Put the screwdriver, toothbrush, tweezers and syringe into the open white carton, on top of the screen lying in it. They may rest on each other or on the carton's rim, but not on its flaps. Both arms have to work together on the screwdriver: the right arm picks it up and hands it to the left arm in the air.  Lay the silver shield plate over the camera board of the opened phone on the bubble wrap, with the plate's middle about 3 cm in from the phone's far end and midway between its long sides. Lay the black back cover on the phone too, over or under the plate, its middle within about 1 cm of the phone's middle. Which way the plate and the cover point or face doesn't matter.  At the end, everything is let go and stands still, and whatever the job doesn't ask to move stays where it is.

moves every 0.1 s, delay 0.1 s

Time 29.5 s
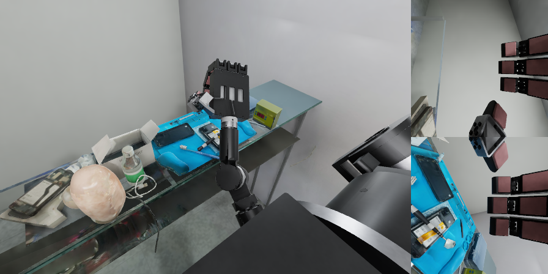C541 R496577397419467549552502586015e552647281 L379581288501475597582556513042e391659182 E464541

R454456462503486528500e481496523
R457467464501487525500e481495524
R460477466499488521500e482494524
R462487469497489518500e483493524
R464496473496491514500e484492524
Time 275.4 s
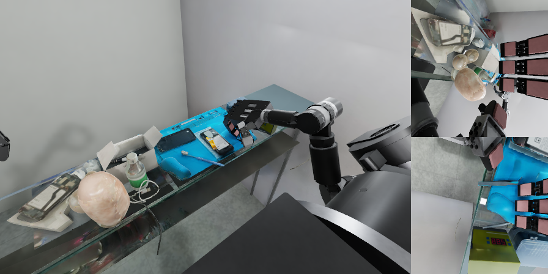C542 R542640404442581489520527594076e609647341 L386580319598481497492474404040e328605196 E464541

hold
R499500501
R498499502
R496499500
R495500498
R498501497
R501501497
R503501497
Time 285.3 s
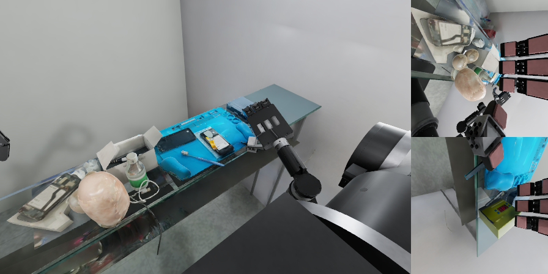C542 R553634404432553551548480585076e590653268 L386580319598481497492474404040e328605196 E464541

R505504498e500498496
R502500500
hold
hold
hold
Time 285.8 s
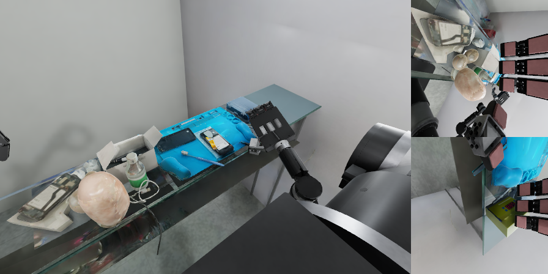C542 R555636403434554551550482584076e593652267 L386580319598481497492474404040e328605196 E464541

R500504500504500502460e572504523
R500507500506500504460e612501543
R499509498506499501496
R499507499505499501493
R500505499505500501500
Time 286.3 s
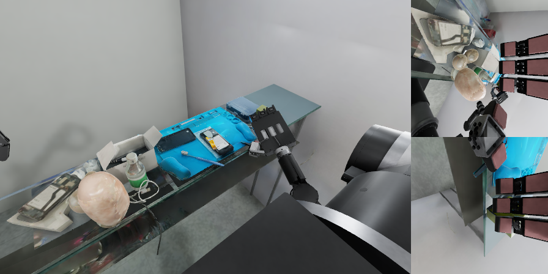C542 R555639403431546556552479582028e622651279 L386580319598481497492474404040e328605196 E464541

R500505499505500502500
R500505500504500502500
R500504500504500501500
R500504499503500501500
R500504500503500501500
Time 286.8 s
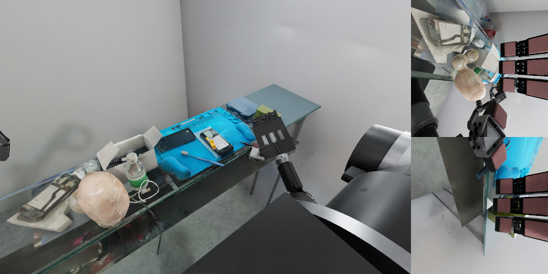C542 R555641403430539559553474580029e632648285 L386580319598481497492474404040e328605196 E464541

R500502500
R500502500502500501500
R500502500502501502500
R500502500502501501500
R499502500502500501500
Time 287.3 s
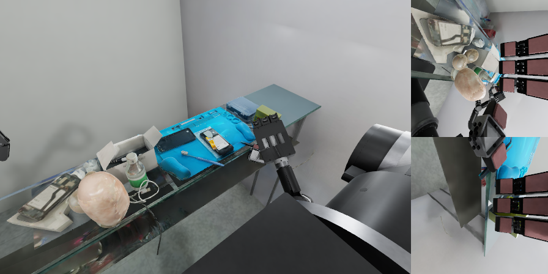C542 R555643403429535562555472579029e634648287 L386580319598481497492474404040e328605196 E464541

R500502500502500501500
R500502500502500501500
R500503500502500501500
R500503500502500501500
R500502500502500501500
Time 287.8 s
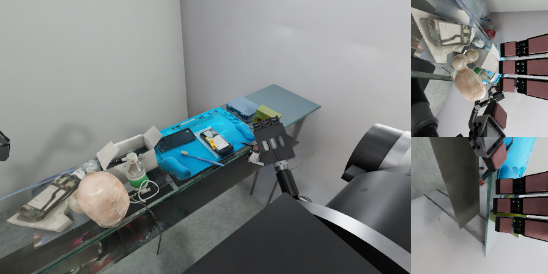C542 R555644403429531563556471578029e634648289 L386580319598481497492474404040e328605196 E464541

R500502500502500502500
R500502499502500502500
R499501500
R499501500
hold
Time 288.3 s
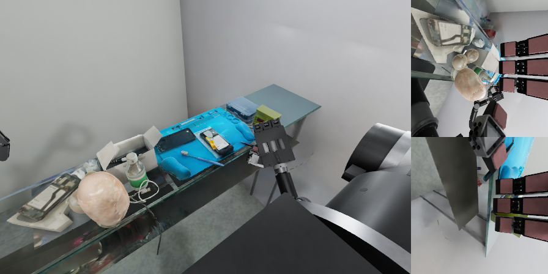C542 R555645403428527564556470577029e635648290 L386580319598481497492474404040e328605196 E464541

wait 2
R500501500
R500502500
R500503500
R500503500
R500502500
R499502500
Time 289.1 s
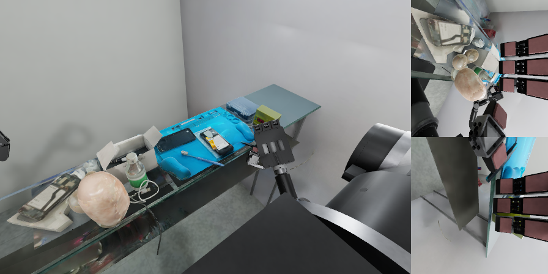C542 R555646403428527564556470577029e635648290 L386580319598481497492474404040e328605196 E464541

R499502500
R500502500
R500502500
R500502500
R500502500
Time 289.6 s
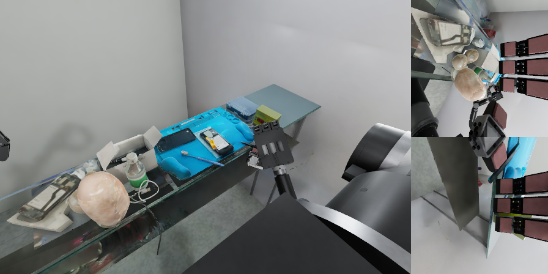C542 R555647403428527564556470577029e634648290 L386580319598481497492474404040e328605196 E464541

R500502500
R500503500
R500503500
hold
hold
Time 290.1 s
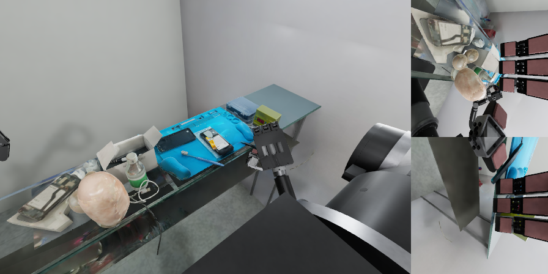C542 R555648402428527564556470577029e634648290 L386580319598481497492474404040e328605196 E464541

hold
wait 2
R500499501500500500491
R501499502500500500491
R501499503
hold
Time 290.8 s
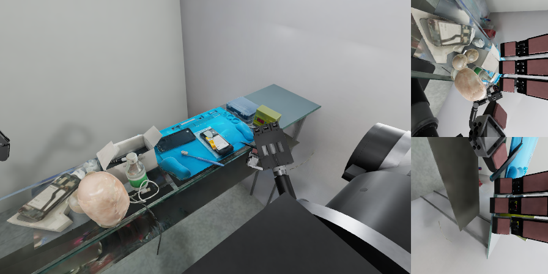C542 R555648403428527564556470577020e635648290 L386580319598481497492474404040e328605196 E464541

hold
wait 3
R500500500500500500495
R500500500500500500495
hold
hold
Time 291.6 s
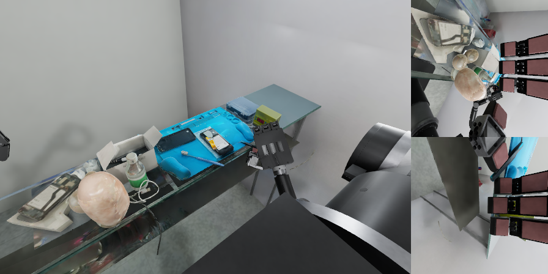C542 R555648403428527564556470577015e635648291 L386580319598481497492474404040e328605196 E464541

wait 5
R500496500
R500492500
R497490501
R493490502
R490491503
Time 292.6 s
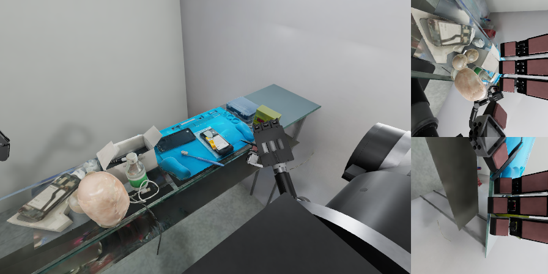C542 R555645404428527564556470577015e634649291 L386580319598481497492474404040e328605196 E464541

R489493504
R490494504
R491495504
R492495503
R495496502
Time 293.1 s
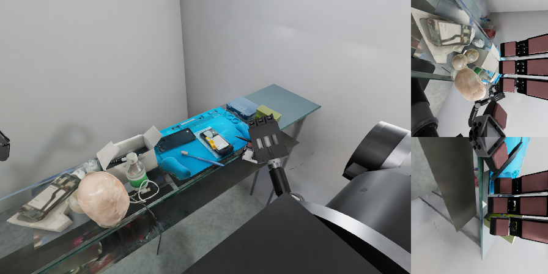C542 R550642406428527564556470577015e629651292 L386580319598481497492474404040e328605196 E464541

R495497502
R494497502
R494497502
R495497502
R495497502
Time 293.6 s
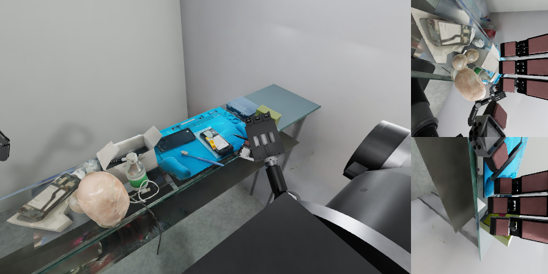C542 R547640407428527564556470577015e625653293 L386580319598481497492474404040e328605196 E464541

R496498502
R497498501
R497498501
R497498501
R497499501
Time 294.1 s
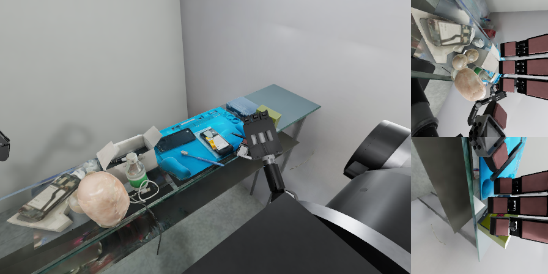C542 R545639408428527564556470577015e623654293 L386580319598481497492474404040e328605196 E464541

R497499501
R497499501
R498499501
R498498501
R498498501
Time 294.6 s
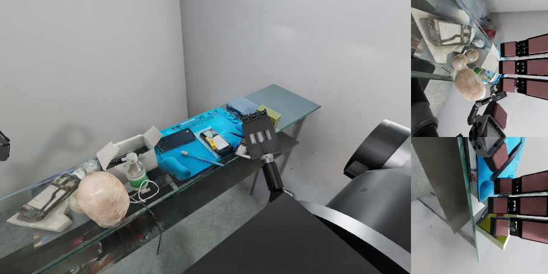C542 R544639408428527564556470577015e622654294 L386580319598481497492474404040e328605196 E464541

R498499500
R498499500
R497499501
R497499501
R498499501
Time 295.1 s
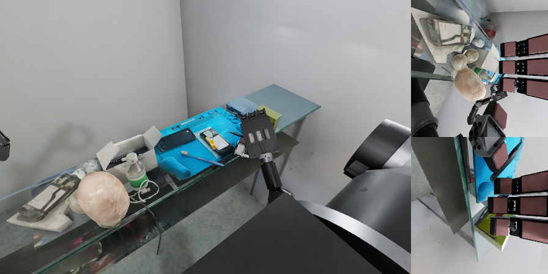C542 R542638408428527564556470577015e620655294 L386580319598481497492474404040e328605196 E464541

R498499501
R498499500
hold
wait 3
R498498501e498501501
R491493503501498500500e493502503
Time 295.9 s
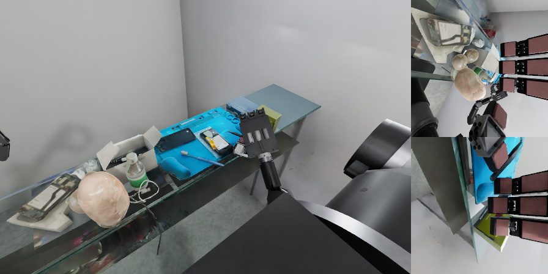C542 R542638409428527564556470577015e619655295 L386580319598481497492474404040e328605196 E464541

R481485505502497501500e485504505
R473479508503496501500e476506508
R466473509503494501500e470507510
R463468511502494501500e464507512
R460464512502494501500e458506514
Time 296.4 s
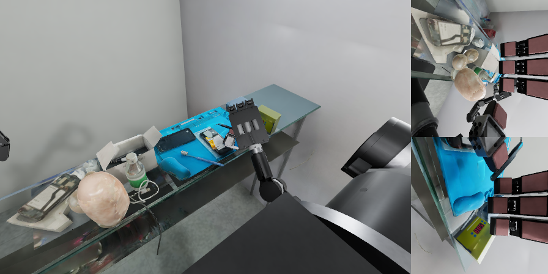C542 R528628412423524558550467580015e608658298 L386580319598481497492474404040e328605196 E464541

R458460512502494500500e453504516
R459459512502494500500e450501517
R460459512500494500500e447497517
R464461513499495499500e445493518
R465461512497495500500e445489518
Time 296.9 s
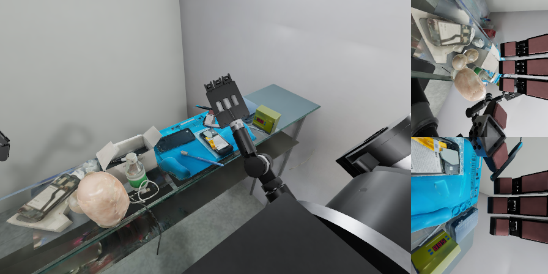C542 R505608419416525549539466585015e582658307 L386580319598481497492474404040e328605196 E464541

R471464512496496499500e444485516
R473467509494496500500e447482515
R473472505492495501500e450479514
R480475505492497499500e452476512
R481480501490496500500e456475510
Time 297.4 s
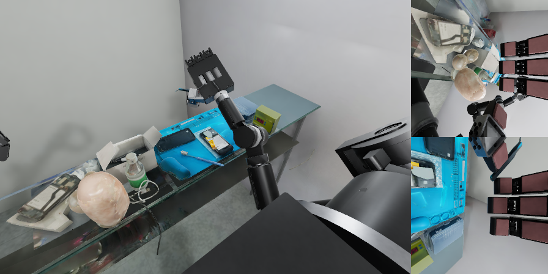C542 R490592424413531538531475592015e554649315 L386580319598481497492474404040e328605196 E464541

R484483499490496500500e462475508
R486486497491497501500e466476505
R487488495491497501500e471477503
R489492493491497501500e476480503
R492493493493497501500e481483501
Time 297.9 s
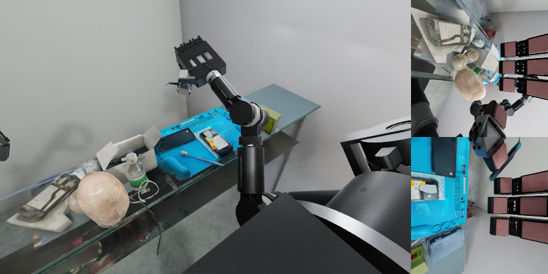C542 R482585422411537525525493597015e536637319 L386580319598481497492474404040e328605196 E464541

R494495495495498500500e487488500
R496497497e493493501
R499498499e498498500
hold
hold
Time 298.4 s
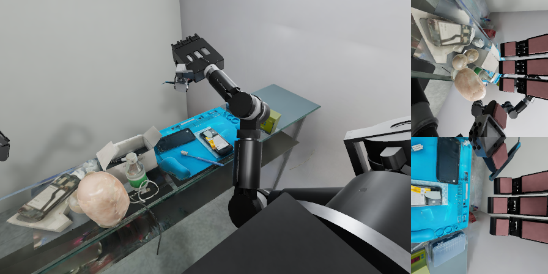C542 R480584421410538521523499597015e531632320 L386580319598481497492474404040e328605196 E464541

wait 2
R493502498500497499500e500499502
R474507492500491494500e498496507
R452513484500484488500e496492514
R438518475501478483500e494488519
R433523467503473480500e493485522
R435526461505470479500e493483524
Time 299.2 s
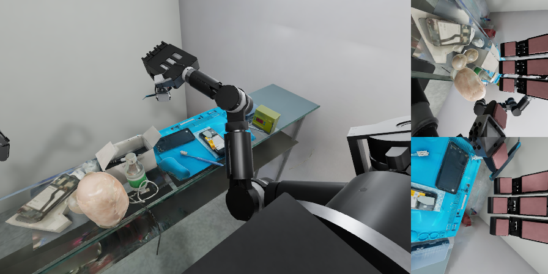C542 R457591412418557497493496600015e529628326 L386580319598481497493474404040e328605196 E464541

R442529458506469478500e493481525
R454529459506470479500e493479525
R466527463506472481500e494480522
R477523470505476485500e496482519
R487518478503482489500e497486514
